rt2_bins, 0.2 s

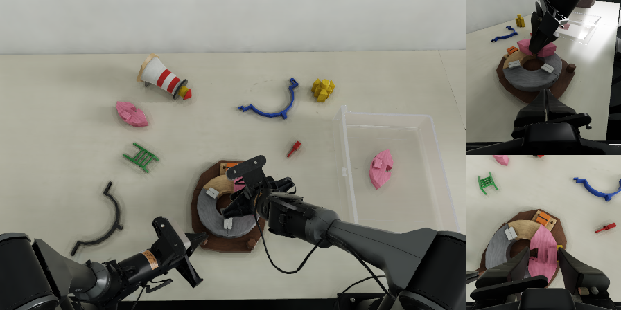R 266 -47 72, 46 24 -85, 44 -90 -2, 52. L 166 59 52, 47 -67 -57, -82 -58 1, 0. Camera 9 -10 834, 42 -1 -91, -1 -100 0

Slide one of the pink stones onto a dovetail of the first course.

0 126 132 128 128 128 128 124 128 128 127 128 128 129 255
